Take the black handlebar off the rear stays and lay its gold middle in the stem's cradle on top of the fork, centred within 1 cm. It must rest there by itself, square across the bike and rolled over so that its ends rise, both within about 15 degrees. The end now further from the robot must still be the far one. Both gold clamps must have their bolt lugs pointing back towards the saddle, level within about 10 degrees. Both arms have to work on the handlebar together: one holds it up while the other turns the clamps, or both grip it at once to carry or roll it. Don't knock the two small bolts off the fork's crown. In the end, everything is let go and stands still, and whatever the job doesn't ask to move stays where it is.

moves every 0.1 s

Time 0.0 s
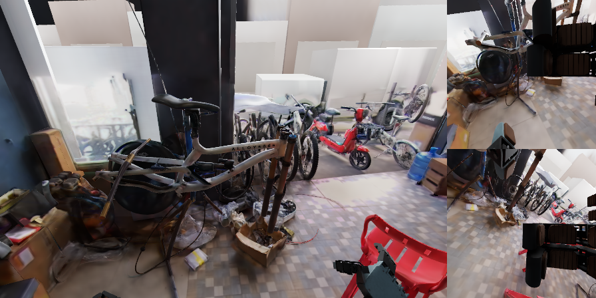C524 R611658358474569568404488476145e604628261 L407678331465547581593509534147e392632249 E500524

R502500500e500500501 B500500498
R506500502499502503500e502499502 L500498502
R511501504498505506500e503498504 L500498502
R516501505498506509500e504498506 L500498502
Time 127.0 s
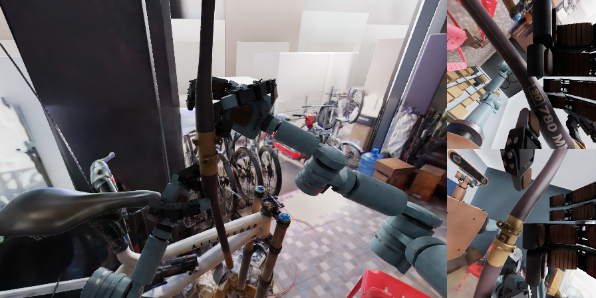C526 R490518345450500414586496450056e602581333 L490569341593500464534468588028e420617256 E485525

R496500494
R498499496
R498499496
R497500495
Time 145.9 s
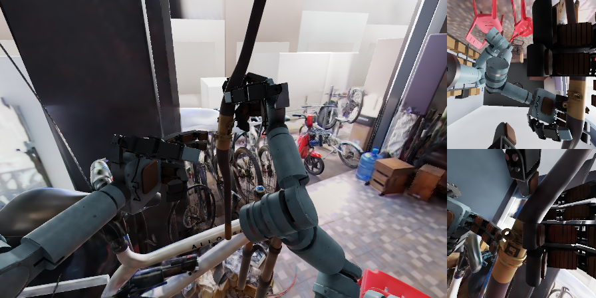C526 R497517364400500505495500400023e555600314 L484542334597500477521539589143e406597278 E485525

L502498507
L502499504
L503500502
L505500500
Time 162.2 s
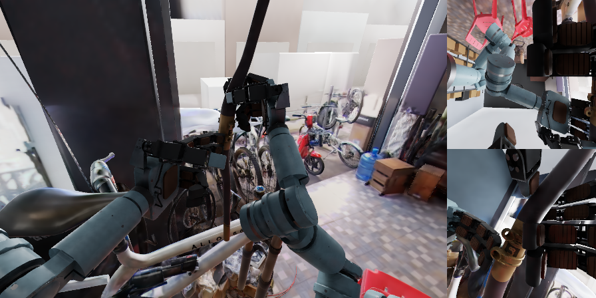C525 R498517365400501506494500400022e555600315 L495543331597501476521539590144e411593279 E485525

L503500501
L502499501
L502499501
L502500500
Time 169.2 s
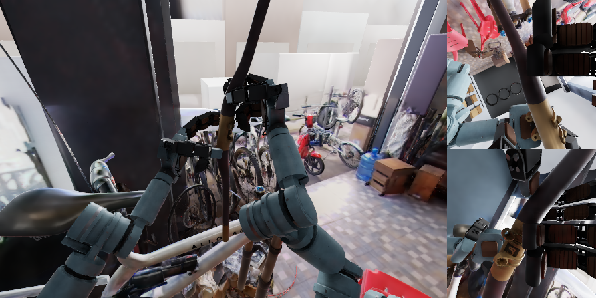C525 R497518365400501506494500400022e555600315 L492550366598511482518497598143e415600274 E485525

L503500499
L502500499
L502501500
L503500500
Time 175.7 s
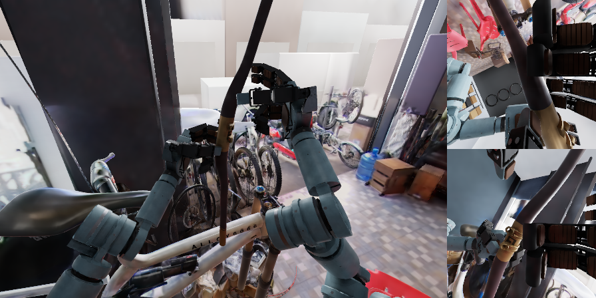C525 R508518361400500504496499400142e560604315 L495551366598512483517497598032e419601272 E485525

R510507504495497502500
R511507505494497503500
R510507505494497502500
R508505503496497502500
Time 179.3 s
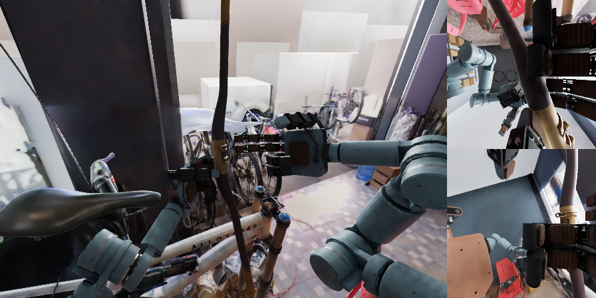C525 R518540353422468445559433455143e571594328 L494568364596480481524526593032e418608267 E485525

R502500494499497500500
R502501493500497499500e512499503 L500501500
R502501493e515499504 L500502500499500499490
R503502494499498499500
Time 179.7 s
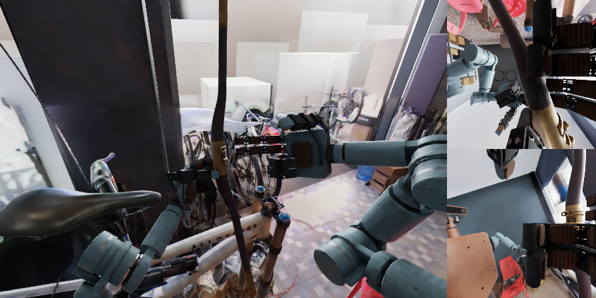C525 R519541349424468443560432458143e574594329 L494569364596479481524527593032e418608266 E485525

R502501494 L500501500
R501501496500498499500 L500501500499500499490
R501501495e513499503
R501500496499499500500e516500503 L500501500
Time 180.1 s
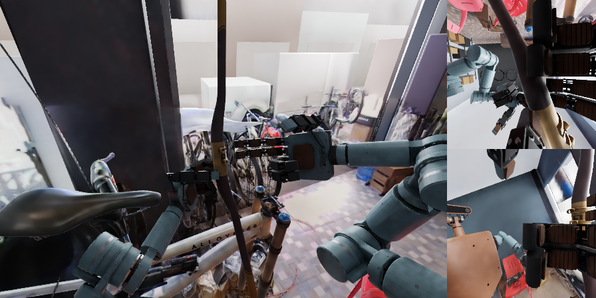C525 R519541347426468441561432460143e577594330 L494570364596478481525528593032e418609266 E485525

R502501497
R501501497500499499500 L500501500
R501501497 L500501500499500499490
R501500497500498500500e510499502
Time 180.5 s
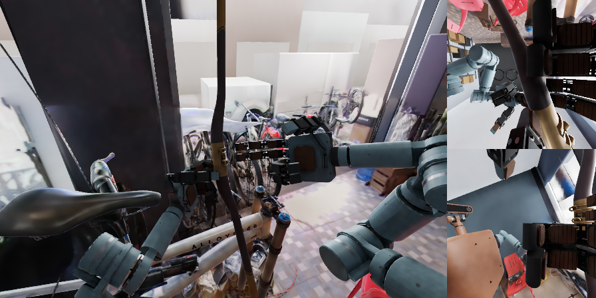C525 R519542346426469440561431461143e578593330 L494570364596477481525528593032e419609266 E485525

R501500497e512499502 Le496498503
R501501499 L500501500e495498503
R501501498500500499500
R501500498499499499500 L500500500499500500490
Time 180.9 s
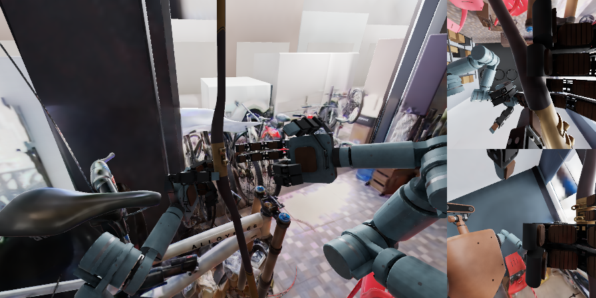C525 R520542345427469439561430463143e582594330 L494570364596477482525529592032e418609266 E485525

R501500498
R501500498e510500501 L500500500
R500500498500499500500e512500501 L500501500499500499490
R501501498
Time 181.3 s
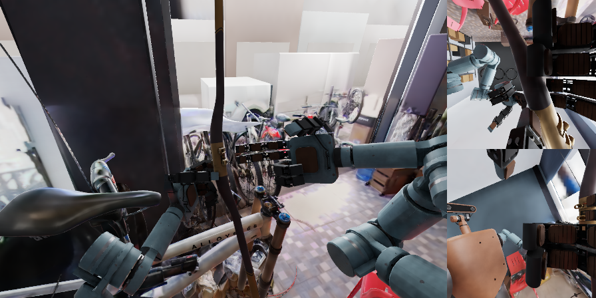C525 R520542344428468438562430464143e584593331 L494570364595476482525529592032e418608266 E485525

hold
R500500498500499499500 L500500500
R500500497 L500501500
Re509499500
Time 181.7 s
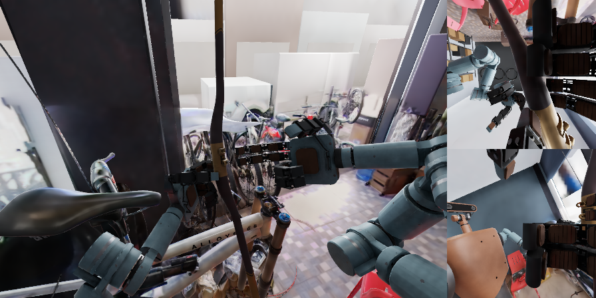C525 R520542343429469437562430465143e585593331 L494571364595476482525529592032e417608266 E485525

Re509500500
hold
hold
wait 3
R497501501
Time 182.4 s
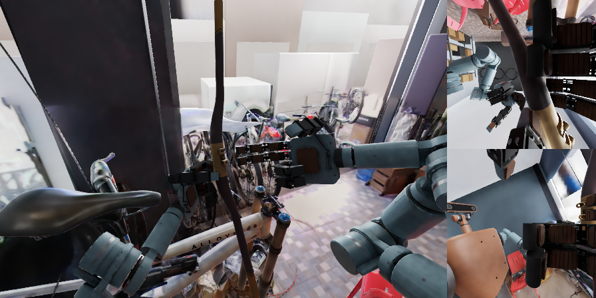C525 R520542343428469438561430464143e587593331 L494571364595476482525530592032e417608266 E485525

R494502502501501500500
R494502502501502500500
R494503501
R494502501501501500500
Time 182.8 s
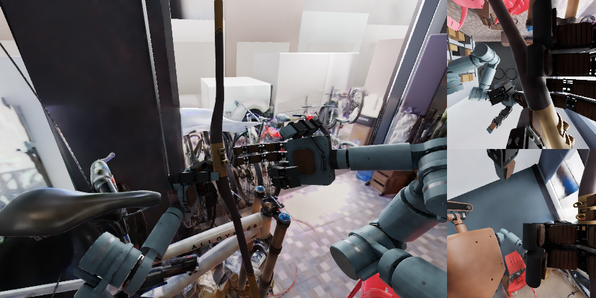C525 R518543344427470439560430462143e586594330 L494571364595476482525529592032e417608266 E485525

R495501501
R496502501501501499500e503500500
R497502500e504501499
R497501500
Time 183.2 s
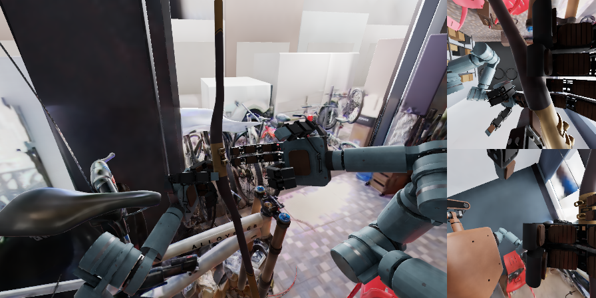C525 R516544344426471439560430461143e586594330 L494571364595476482525529592032e417608266 E485525

R497501500500500501500
R497501499
R497501499
R497500500501500501500
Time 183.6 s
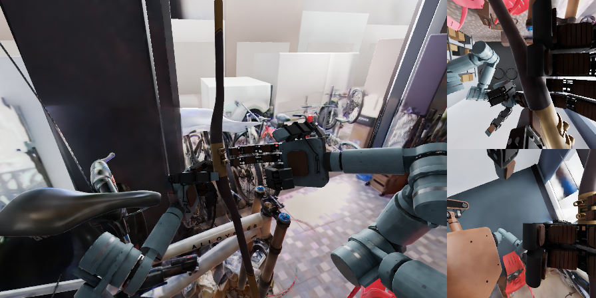C525 R515544344426471440560430460143e586595329 L494571364595476482525529592032e417608266 E485525

R498500500
R498501499
R498500500
R498500500
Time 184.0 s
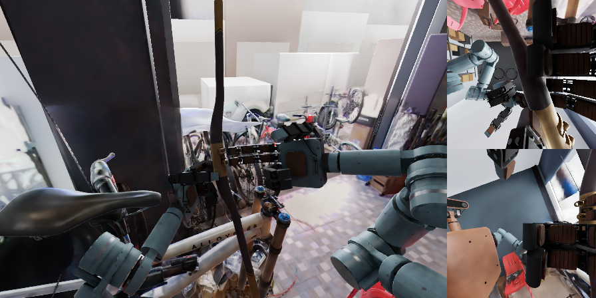C525 R514544344426470440560431460143e585596329 L494571364595476482525529592032e417608266 E485525

R497500500
R498500500
R499500499
R498500499
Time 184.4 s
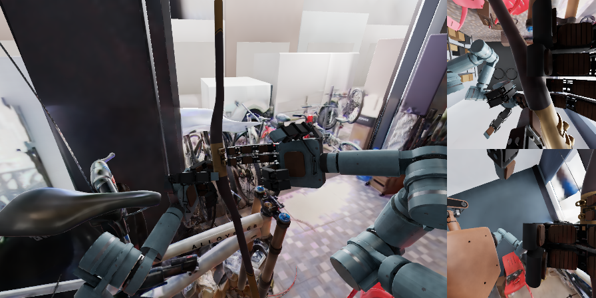C525 R513545344426471439561431459143e584596329 L494571364595476482525529592032e417608266 E485525

R498500499
R498499498
R499499499
hold
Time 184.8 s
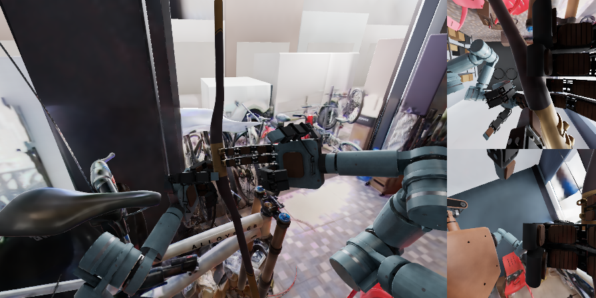C525 R513545344426470439560431460143e584596329 L494571364595476482525529592032e417608266 E485525

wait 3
R499500499
R498499498
R498499498
R498499499500501500500
R498499499
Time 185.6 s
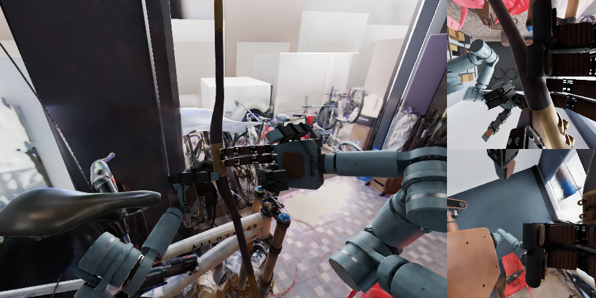C525 R512544343426470440560431459143e583596329 L494571364595476482525529592032e417608266 E485525

R498500498
R498500498
R498499498
hold
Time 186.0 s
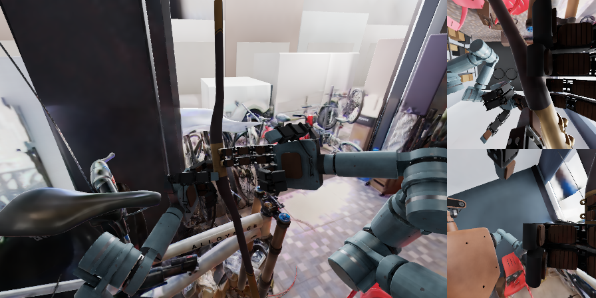C525 R511544343426470440560431459143e582596329 L494571364595476482525530592032e417608266 E485525

hold
Re495500499
Re495500499
hold
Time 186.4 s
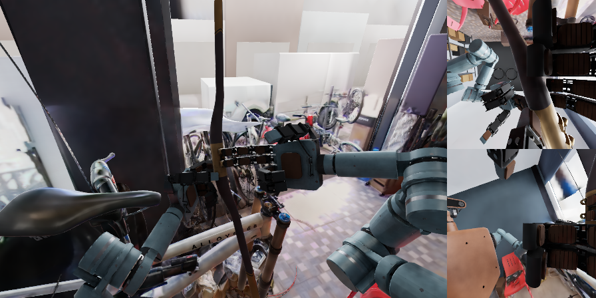C525 R511544342425470440560431459143e581596329 L494571364595476482525530592032e417608266 E485525

hold
hold
R506500500
R512499500
R511499501
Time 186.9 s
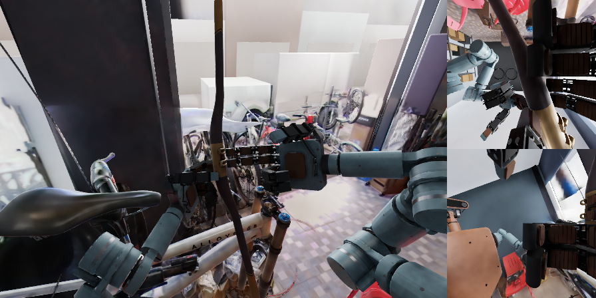C525 R513544342426470440561431460143e583596329 L494571364595476482525530592032e417608266 E485525

R510500503
R511501505501501499500
R513501506
R513501506
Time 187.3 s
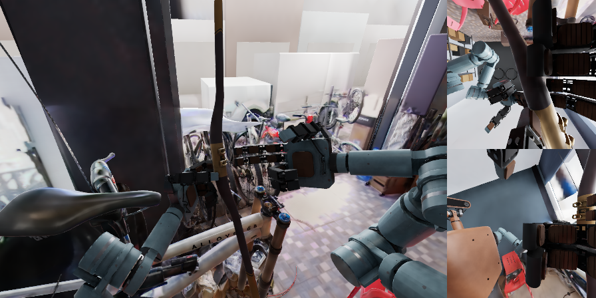C525 R519544344425471440560431458143e586596329 L494571364595476482525530592032e417608266 E485525

R512501506
R512501506
R513501506
R509501504
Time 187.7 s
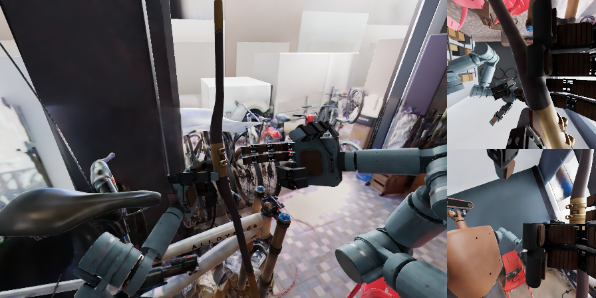C525 R524545346425472440560431458143e590597329 L494571364595476482525530592032e417608266 E485525

R502505505502502500500e510506496
R499510507503503499500e509511492
R499513508502504498500
R499511507503504499500
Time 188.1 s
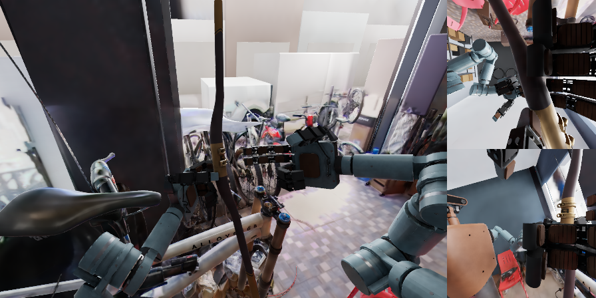C525 R524549349422475443557432453143e592601326 L494571364595476482525530592032e417608266 E485525

R499511507503503499500
R499512508502503499500
R499512508502503499500
R497512506503503499500
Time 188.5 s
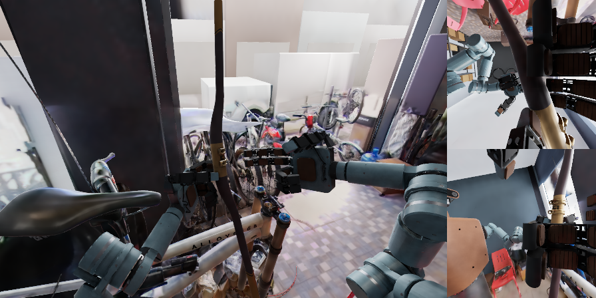C525 R524554353419479446553434447143e593607322 L494571364595476482525530592032e417608266 E485525

R495511505503504499500
R494512505503504499500
R494512504503503498500
R495513504502504498500
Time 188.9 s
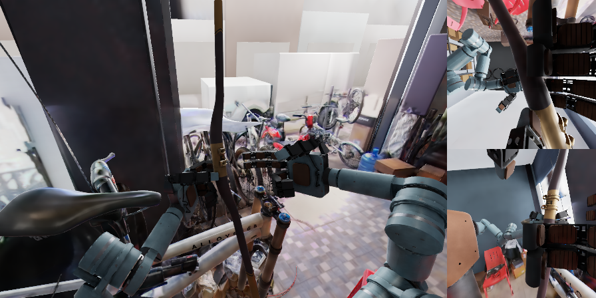C525 R521559355415483450548436440143e593612317 L494571364595476482525530592032e417608266 E485525

R495512504503504499500
R495511503503503499500
R496511504503503499500
R496512504503504499500
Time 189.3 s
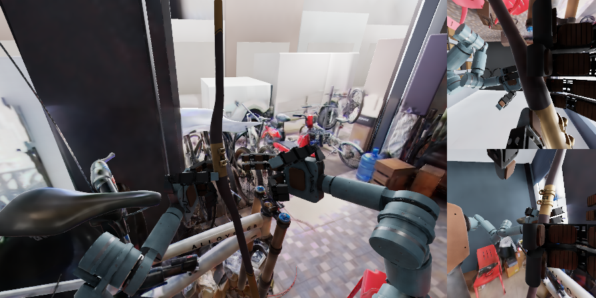C525 R519563357412487453544439434143e592616311 L494571364595476482525530592032e417608266 E485525

R496513504503505498500
R496514503504504498500
R497514503504504499500
R497512503502504499500
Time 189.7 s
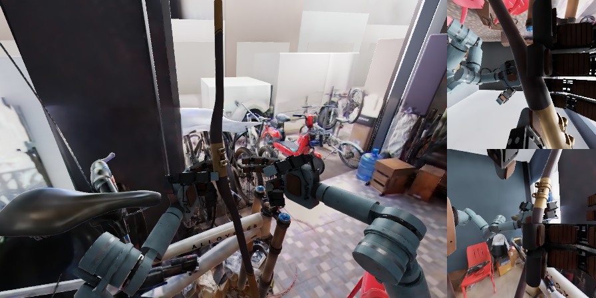C525 R518569358409492459538442428143e592621303 L494571364595476482525530592032e417608266 E485525

R499511503502504498500
R501513503504504498500
R502514503505505498500
R502515503504506498500e498511475
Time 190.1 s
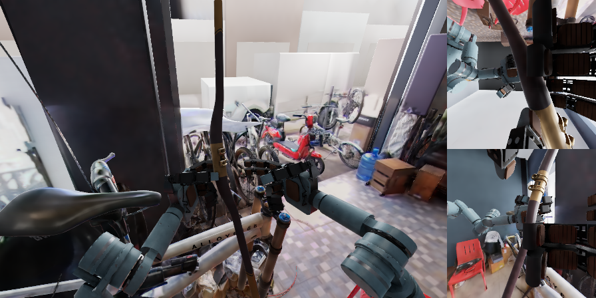C525 R518573359407497464532446422144e593625297 L494571364595476482525530592032e417608266 E485525

R501513502503505499500
R503512502504505499500
R504514502504505498500
R504514501504505498500
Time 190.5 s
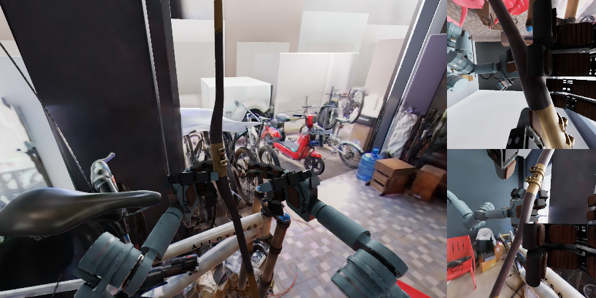C525 R520579360404501472524451416144e594628286 L494571364595476482525530592032e417608266 E485525

R505514502504505498500
R504512502504505498500
R501512501504505498500
R499514500504505498500
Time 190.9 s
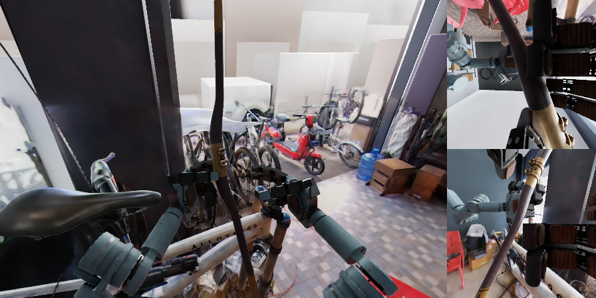C525 R520584361402505479517457411144e594630277 L494571364595476482525530592032e417608266 E485525

R499515500504506497500
R499514500504506497500
R499511500503504498500
R496506499
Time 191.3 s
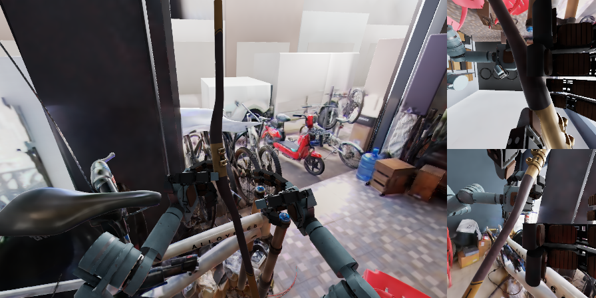C525 R519589361401509486509462408144e592631270 L494571364595476482525530592032e417608266 E485525

R492503499
R492502500
R493501500
R493500499501501500500
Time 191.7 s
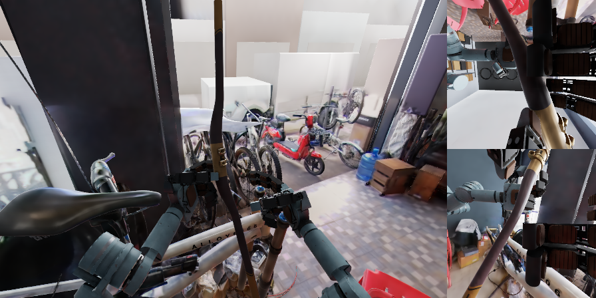C525 R517590360401509487509461408144e590631269 L494571364595476482525530592032e417608266 E485525

R494500499
R495501499
R496501500
R496501500
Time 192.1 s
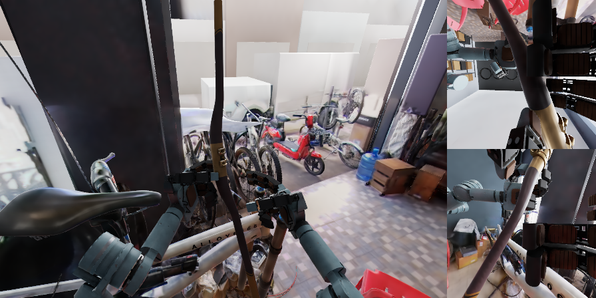C525 R514590360401509487508462408144e588631269 L494571364595476482525530592032e417608266 E485525

R496500500
R496500500
R497500500
R498500500
